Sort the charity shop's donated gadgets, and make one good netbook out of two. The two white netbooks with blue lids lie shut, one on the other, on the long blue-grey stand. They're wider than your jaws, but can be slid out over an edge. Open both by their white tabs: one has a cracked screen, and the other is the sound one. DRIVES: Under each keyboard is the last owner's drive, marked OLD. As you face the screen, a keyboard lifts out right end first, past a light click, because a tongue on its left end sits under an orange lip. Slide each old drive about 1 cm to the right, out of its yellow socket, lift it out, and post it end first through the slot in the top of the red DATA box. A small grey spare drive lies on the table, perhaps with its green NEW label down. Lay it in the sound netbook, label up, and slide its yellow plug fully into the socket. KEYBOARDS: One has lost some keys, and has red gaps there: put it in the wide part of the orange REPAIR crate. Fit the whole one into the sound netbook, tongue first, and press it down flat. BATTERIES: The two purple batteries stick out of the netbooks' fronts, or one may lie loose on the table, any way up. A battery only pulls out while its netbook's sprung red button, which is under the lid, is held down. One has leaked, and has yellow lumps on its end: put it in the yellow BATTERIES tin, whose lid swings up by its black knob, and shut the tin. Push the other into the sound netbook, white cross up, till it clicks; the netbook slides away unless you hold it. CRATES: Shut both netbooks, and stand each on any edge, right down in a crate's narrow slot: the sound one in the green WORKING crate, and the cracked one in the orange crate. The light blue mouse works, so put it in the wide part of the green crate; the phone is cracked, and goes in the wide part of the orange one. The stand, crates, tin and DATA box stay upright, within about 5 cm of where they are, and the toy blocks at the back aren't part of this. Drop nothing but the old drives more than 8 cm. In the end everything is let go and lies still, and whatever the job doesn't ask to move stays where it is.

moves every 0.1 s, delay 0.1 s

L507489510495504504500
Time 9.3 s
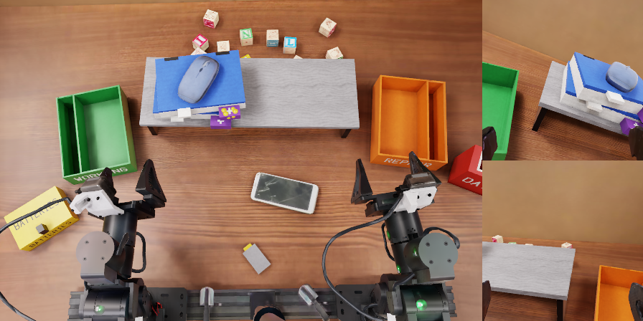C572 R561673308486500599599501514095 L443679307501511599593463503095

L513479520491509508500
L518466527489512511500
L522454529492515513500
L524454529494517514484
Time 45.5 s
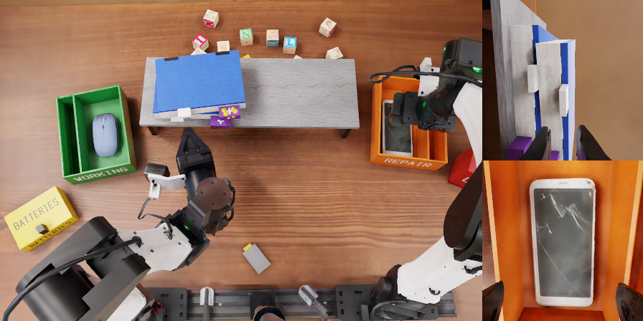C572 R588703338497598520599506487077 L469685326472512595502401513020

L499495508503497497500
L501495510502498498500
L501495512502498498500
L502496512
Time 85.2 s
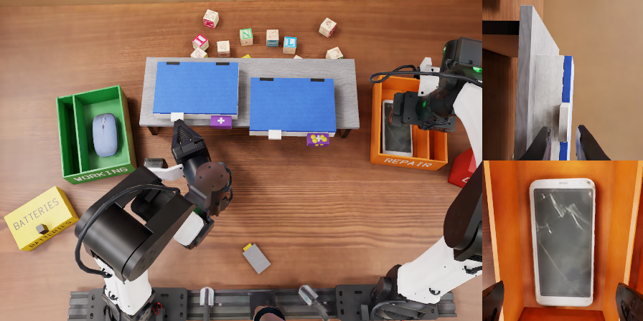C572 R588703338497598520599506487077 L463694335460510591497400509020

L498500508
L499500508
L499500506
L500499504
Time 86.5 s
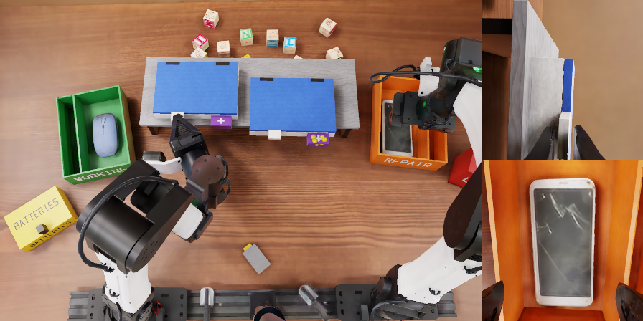C572 R588703338497598520599506487077 L462694338460509591497400509014

L500501499499500500495
L500500500500500500495
L500500499500500500495
L500500499500500500495
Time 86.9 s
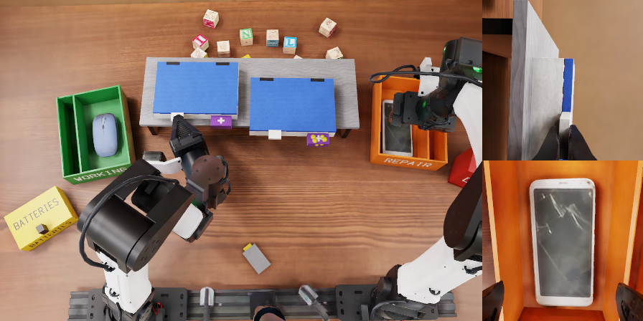C572 R588703338497598520599506487077 L462694338460509591497400509008

L500500499500500500495
L500501493500500500507
L499501487
L499501482
L498502480
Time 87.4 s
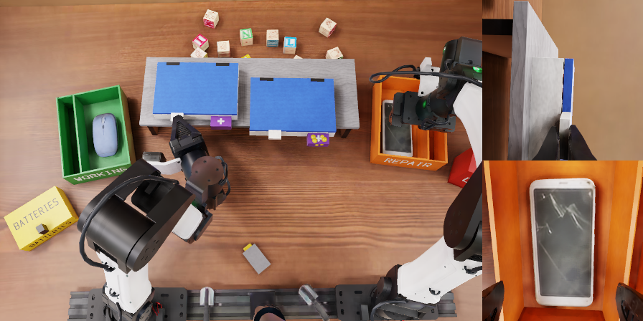C572 R588703338497598520599506487077 L462694337461509592497400508008

L498502481
L498502485
L497501485
L497502484
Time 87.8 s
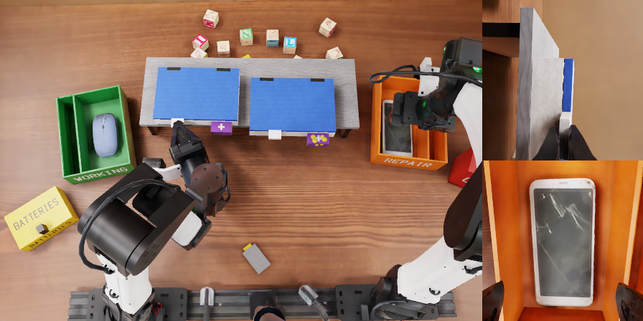C572 R588703338497598520599506487077 L462694334461509592497400508008

L497502482
L496502482
L496502485
L496502488
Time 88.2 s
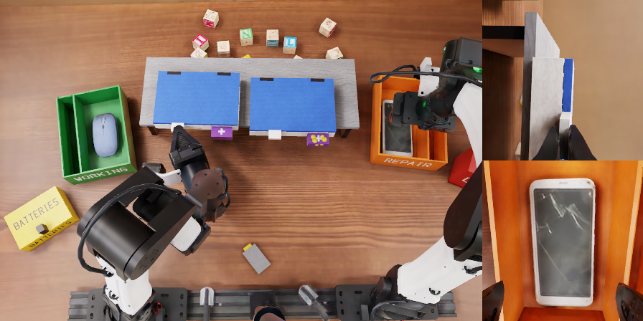C572 R588703338497598520599506487077 L463694332462509592498400508008

L496502490
L496502490
L496502490
L496502491
L496501493
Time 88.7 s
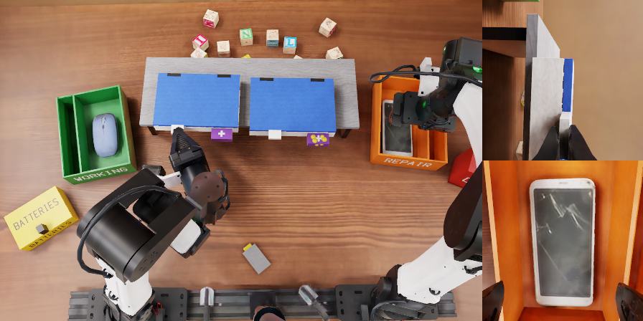C572 R588703338497598520599506487077 L463694330462509592498400508008

L496501495
L497501497
L497501498
L497501499
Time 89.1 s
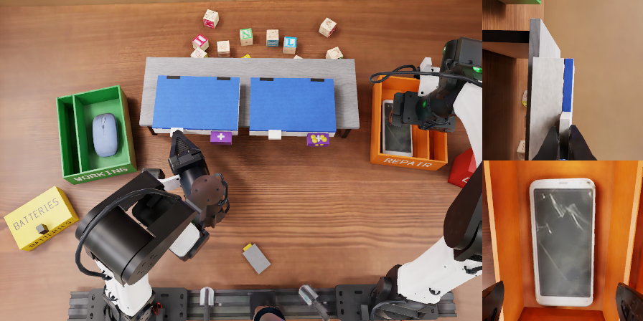C572 R588703338497598520599506487077 L462694329462509592497400508008

L497501499
L497501499
L498501500
L498501500
L498501499
hold
L499501500499500500518
L499501500499500500518
L502497502501501499510
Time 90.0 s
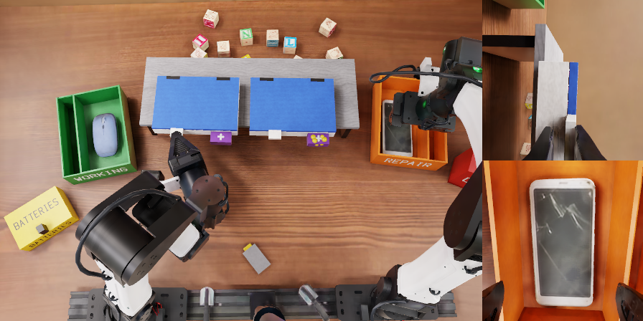C572 R588703338497598520599506487077 L461696328460510591498401511021

L506493505503503498500
L507494506502503498500
L506496505501503499500
L506491505501503500519
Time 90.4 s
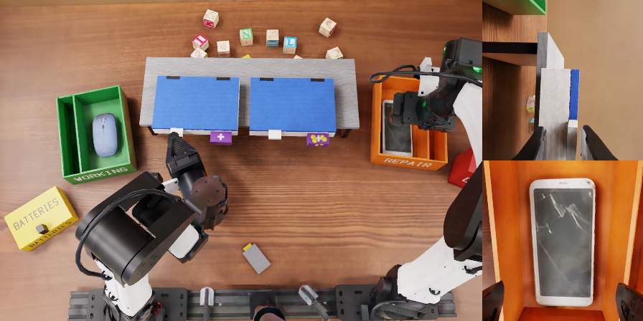C572 R588703338497598520599506487077 L460696328459510591498401510026

L506484505501503499519
L504477508501502499509
L503471511502502499500
L502468511502502498500
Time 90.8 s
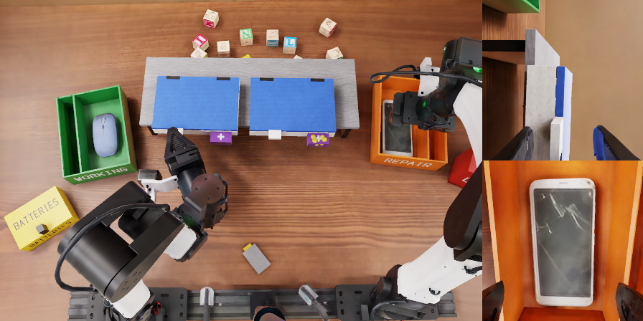C572 R588703338497598520599506487077 L461691328460511591498401511044

L502468510
L503463512503501498500
L503460514503501498500
L503458519503501498500
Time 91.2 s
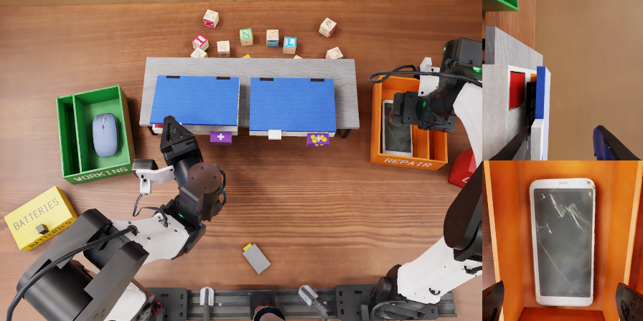C572 R588703338497598520599506487077 L461683331460511591499401512044

L503455522503501498500
L503456527503501498500
L503458529503502499500
L504462534503502499500
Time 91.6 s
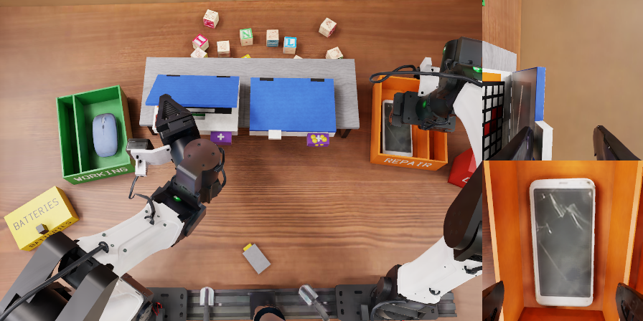C572 R588703338497598520599506487077 L461671337459511591498401511044

L504466537502503499500
L504472541
L505481543
L506489545499503501500
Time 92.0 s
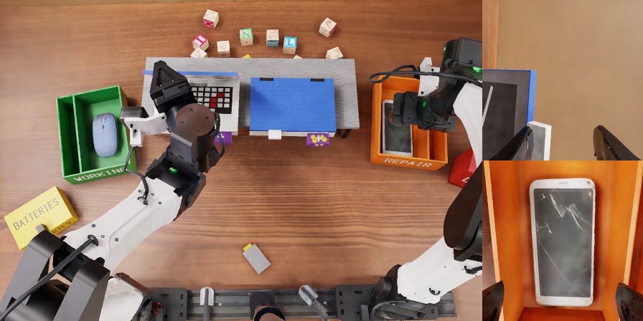C572 R588703338497598520599506487077 L460659348459509591495400508044

L506493547499503502500
L505498534499503502500
L505503531498503502500
L505505530498502501500
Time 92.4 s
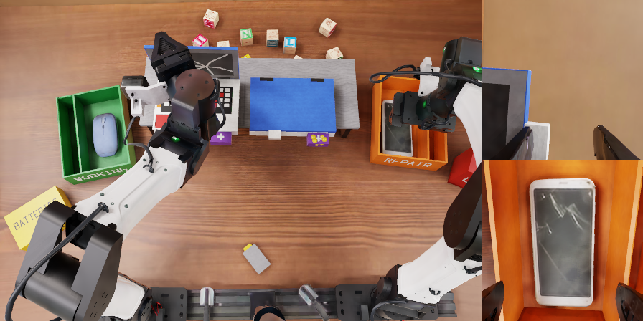C572 R588703338497598520599506487077 L461657360459509591496400508044

L505506532
L504507523
L503507520
L503507519
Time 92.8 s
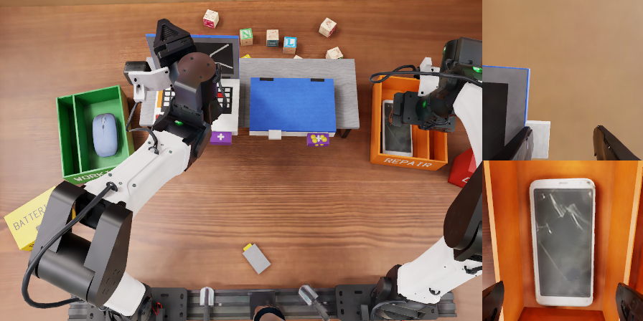C572 R588703338497598520599506487077 L461657367459509591496400508044

L503507520
L503507518
L503507517
L503507516
